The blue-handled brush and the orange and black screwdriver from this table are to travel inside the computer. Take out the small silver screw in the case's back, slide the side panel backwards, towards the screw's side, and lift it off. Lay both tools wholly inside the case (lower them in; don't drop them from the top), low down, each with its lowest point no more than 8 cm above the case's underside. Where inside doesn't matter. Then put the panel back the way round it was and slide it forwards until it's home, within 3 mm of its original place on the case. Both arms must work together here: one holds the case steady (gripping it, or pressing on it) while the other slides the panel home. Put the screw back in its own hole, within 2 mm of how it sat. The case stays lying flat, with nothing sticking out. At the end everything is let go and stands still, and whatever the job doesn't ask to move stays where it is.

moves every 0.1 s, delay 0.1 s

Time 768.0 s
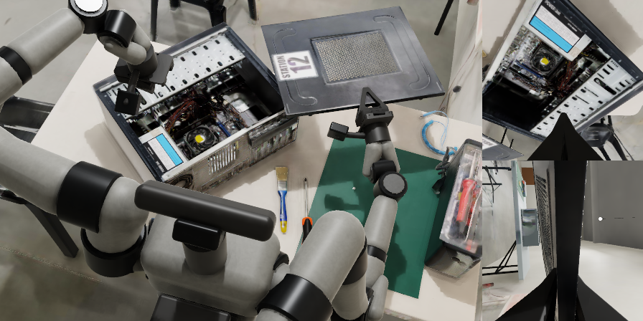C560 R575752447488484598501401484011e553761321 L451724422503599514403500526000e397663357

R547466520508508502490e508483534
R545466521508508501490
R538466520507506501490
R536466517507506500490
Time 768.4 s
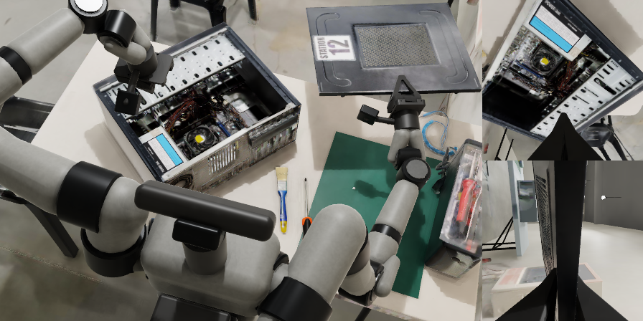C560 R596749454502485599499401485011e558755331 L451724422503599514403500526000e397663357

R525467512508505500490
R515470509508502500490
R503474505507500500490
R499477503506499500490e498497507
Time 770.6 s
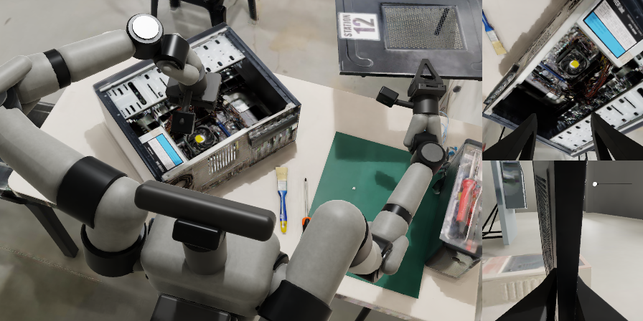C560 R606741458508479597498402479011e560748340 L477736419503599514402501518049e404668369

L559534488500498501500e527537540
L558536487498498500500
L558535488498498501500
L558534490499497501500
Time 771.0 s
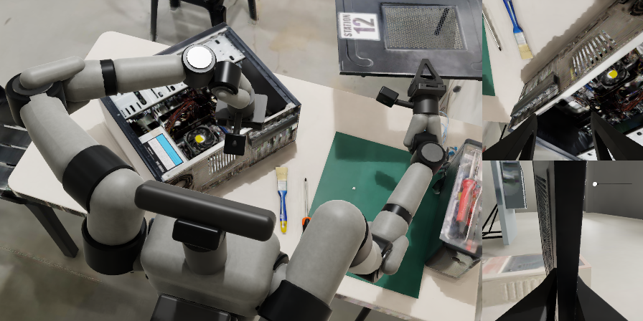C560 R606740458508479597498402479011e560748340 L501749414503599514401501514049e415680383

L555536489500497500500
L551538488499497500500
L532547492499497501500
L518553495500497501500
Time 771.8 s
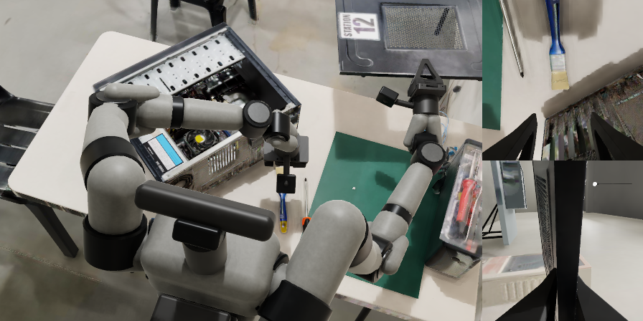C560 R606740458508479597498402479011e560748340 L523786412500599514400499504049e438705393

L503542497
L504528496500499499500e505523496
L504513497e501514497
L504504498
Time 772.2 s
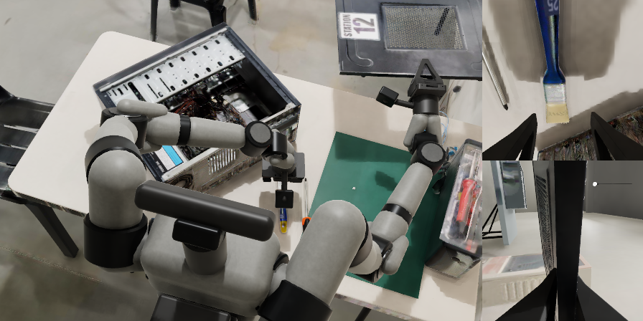C560 R606740458508479597498402479011e560748340 L523802411499599514400499502049e441715391

L503501500
L503500500
L503500501
L503500501
L502500501
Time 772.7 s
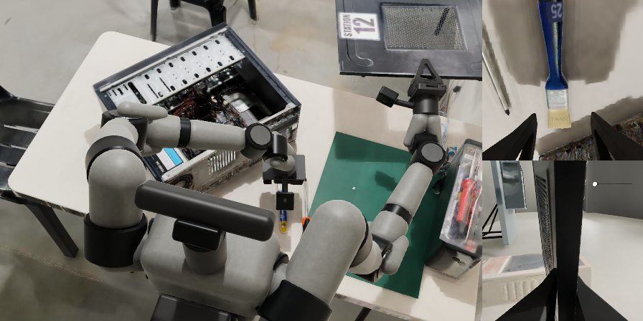C560 R606740458508479597498402479011e560748340 L524803410500599513400499502049e441716391

hold
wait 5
L501506501
L502512502500499500500
L503518501
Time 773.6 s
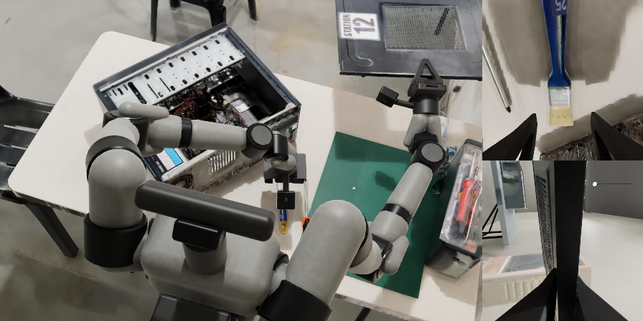C560 R606740458508479597498402479011e560748340 L524804412500599514400500501049e442717391

L504522500499499500500
L503517499
L502512497
L501508498
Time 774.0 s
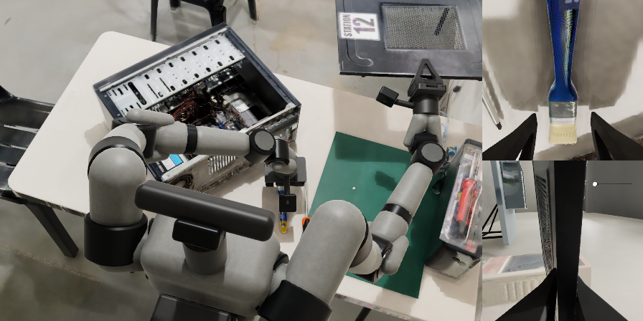C560 R606740458508479597498402479011e560748340 L525810413499599515400500498049e445720390

L500507498
L500504497499501500460
L500502497499501500460
L500501498499501500467
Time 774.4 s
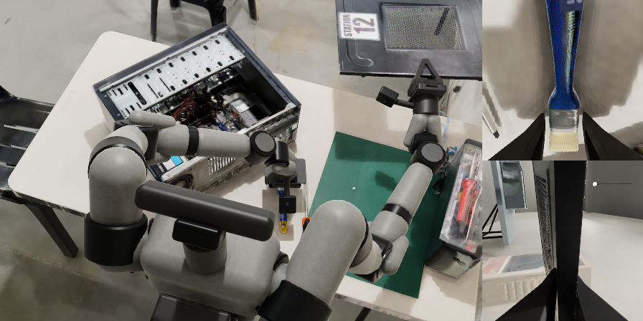C560 R606740458508479597498402479011e560748340 L525812413500599514400500499030e446721390

L500501498499500500476
L500501498499500500476
L500500498499500500476
L500500498
L500501498
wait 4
L500497498
L500493498
L499481498
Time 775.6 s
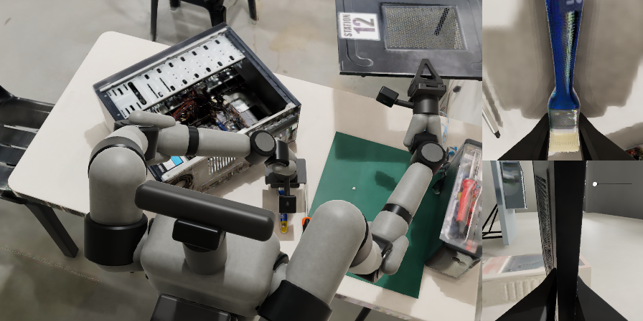C560 R606740458508479597498402479011e560748340 L526812413500599514400500499026e445721390

L497470499501500501490
L495454505502501501490
L495443506502502500490
L496434508502502499490
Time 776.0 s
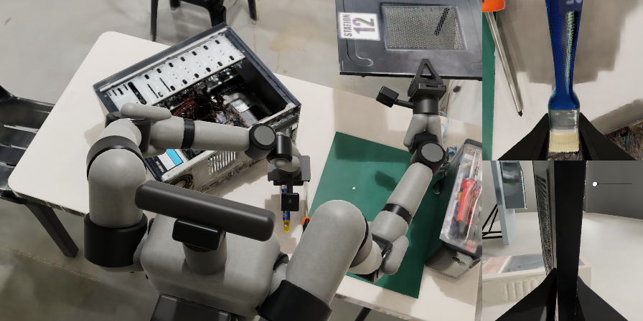C560 R606740458508479597498402479011e560748340 L527799409502599512400501502026e442715391

L495431508502502499490e481469504
L493434509502503499490e482470502
L491439509502503500490
L481456525502504500490
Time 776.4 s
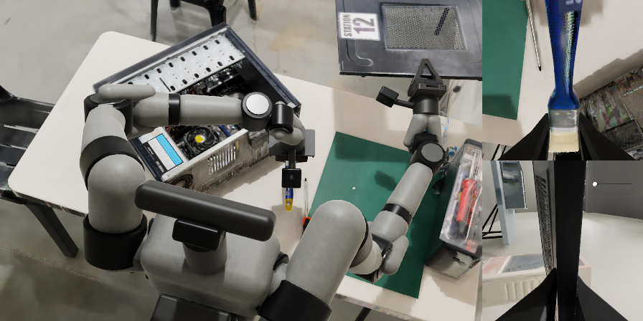C560 R606740458508479597498402479011e560748340 L527772410506599512400505507026e435704393

L476470540502505498490
L465488556501503498490
L462497561501504498490
L462498561501505497490
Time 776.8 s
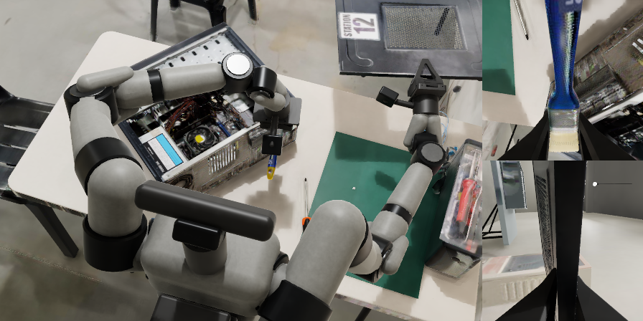C560 R606740458508479597498402479011e560748340 L518761426510599513402508517026e430697393

L464499560501505497490
L465499558501504497490
L469499554501505497490
L483499536500505497490
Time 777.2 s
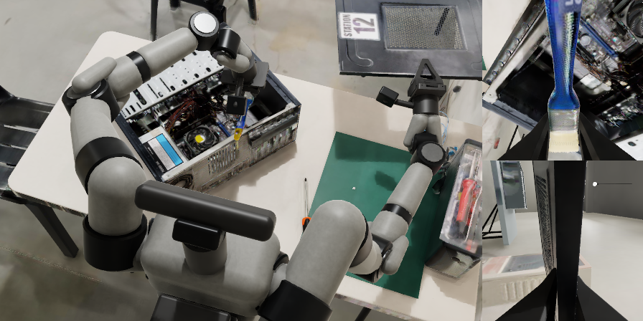C560 R606740458508479597498402479011e560748340 L502761451515598513404512524026e431697393

L491499523500503498490e518509505
L500499508500503499490e510507503
L503500502
hold
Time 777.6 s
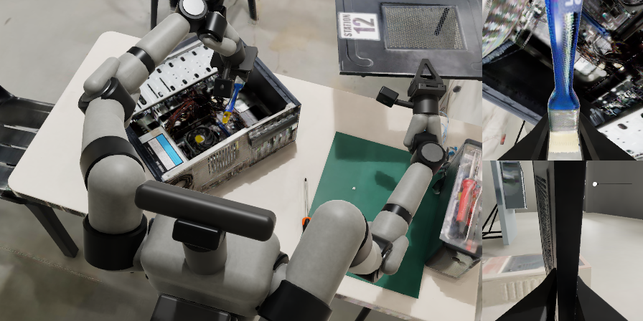C560 R606740458508479597498402479011e560748340 L498760460519597512405515528026e436700395

L498499501
L498499502
L498499502
L499499502
L500498501
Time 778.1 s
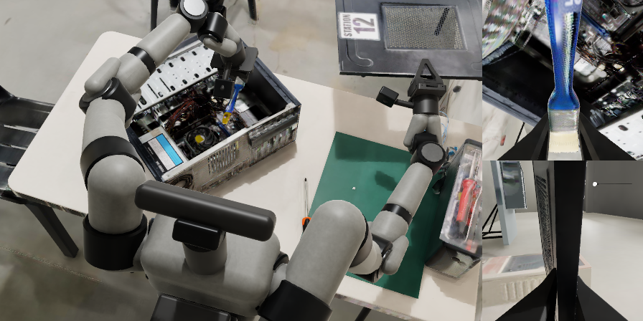C560 R606740458508479597498402479011e560748340 L498761460518598512405514528026e436700395

hold
L500505500
L500510500
L502525500
L504540499
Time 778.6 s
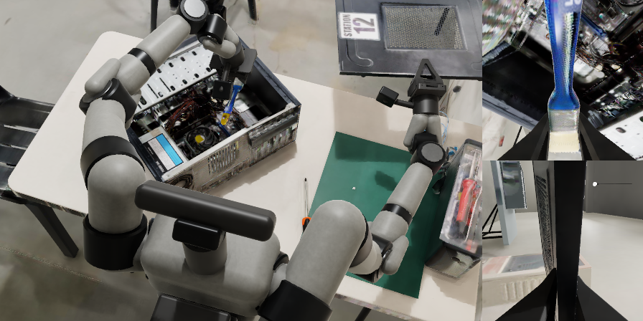C560 R606740458508479597498402479011e560748340 L497763461517598513405513528025e437702395

L507553498
L508558498
L508558498
L510557497
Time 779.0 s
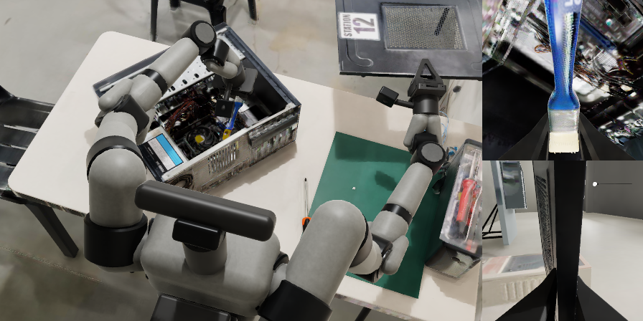C560 R606740458508479597498402479011e560748340 L498784462517598514405512528025e442713395

L510549498
L511542498
L511527499
L512517498
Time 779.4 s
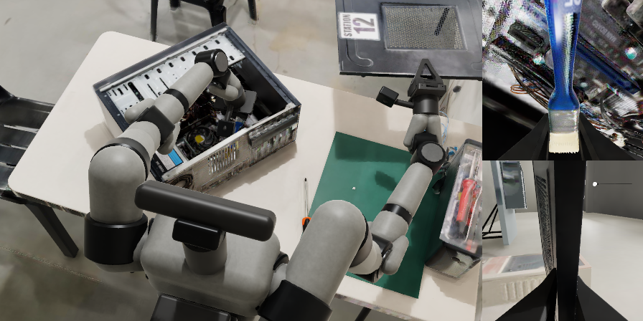C560 R606740458508479597498402479011e560748340 L498804461516598512405512528025e454720394

L511509500
L508507499
L504505498499500499517
L500504499499500500517
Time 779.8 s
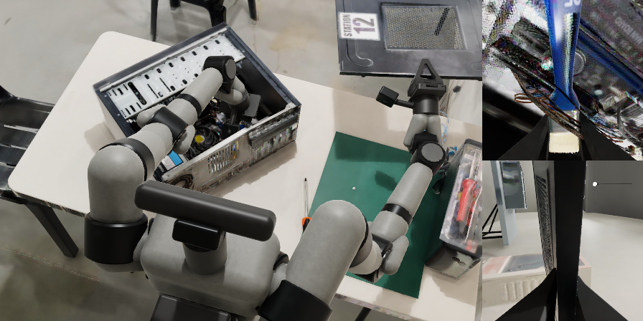C560 R606740458508479597498402479011e560748340 L501807461517598513405513529026e460720393

L500501501500500500515
hold
hold
hold
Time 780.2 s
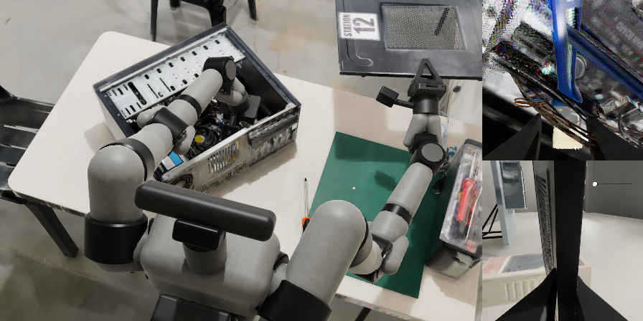C560 R606740458508479597498402479011e560748340 L501808461518598513405513529041e460721393

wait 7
L500496500
L499493500
L499476499
L493460503
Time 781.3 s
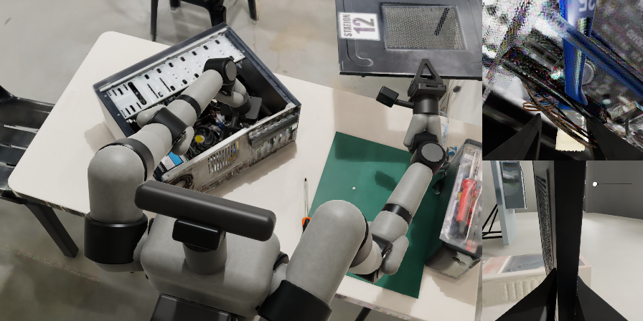C560 R606740458508479597498402479011e560748340 L503807459519598510406515529041e457720393

L488440509503499501500
L484432508503499502500
L485432503
L487433502
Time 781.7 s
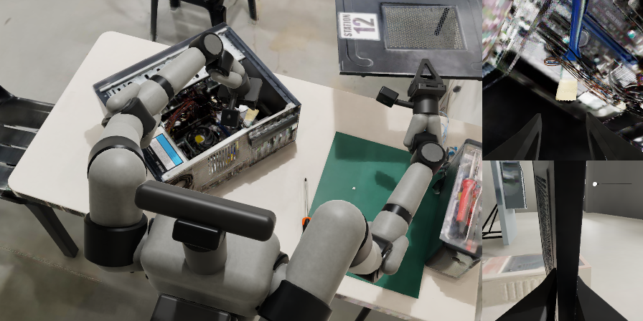C560 R606740458508479597498402479011e560748340 L501785459519597512405515528041e443712395

L494440495e477473499
L500448487501499501500e477477497
L512471468499498501511
L518490455499498502511
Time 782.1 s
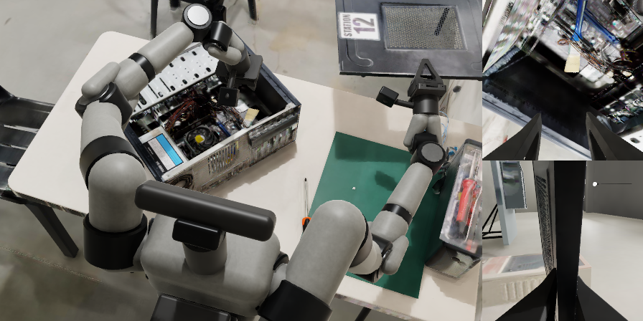C560 R606740458508479597498402479011e560748340 L502763455519597512405515527043e433702394

L524498446498498501506
L525499445498497500500
L524500445498497501500
L525501443497498501500e496511497
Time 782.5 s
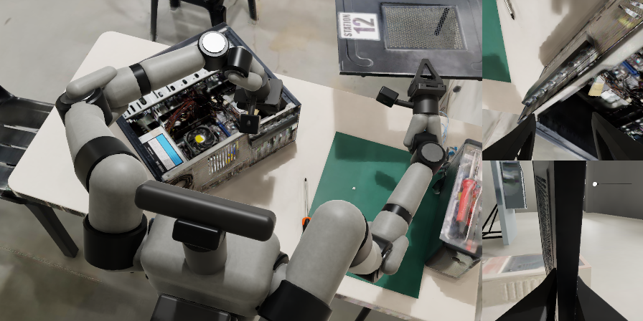C560 R606740458508479597498402479011e560748340 L513762433519598511404516523051e426700392

L527501442497498501500e501515499
L528504440496497501500
L530503439497498501500
L533499439497499500500
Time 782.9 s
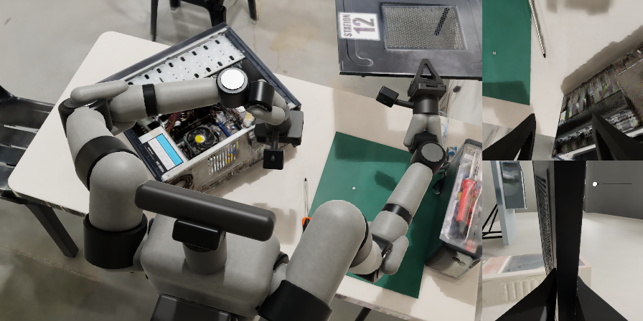C560 R606740458508479597498402479011e560748340 L524763410517598508403516516051e427705391

L530502444498499500500
L527507447498499500500
L519523461498499500500e521509501
L513536476498499500500e517511499
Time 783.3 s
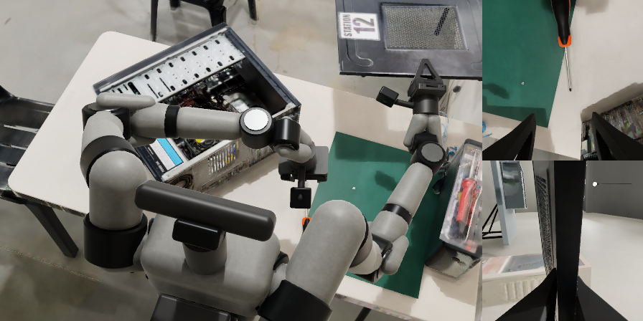C560 R606740458508479597498402479011e560748340 L536766389518598506402517513051e435711392

L506548493498497500500
L504552500498497500500
L501556496497498500500
L502554494497498500500
